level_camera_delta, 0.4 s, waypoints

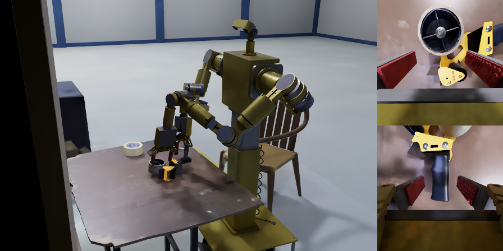R -40 808 1764, -7 97 -24, -70 13 70, 64. L -137 797 1642, -18 97 14, 86 8 50, 83. Camera 882, 0 34 94, 100 0 0

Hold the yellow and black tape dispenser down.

R500543489504500500499 L498541504500500500500
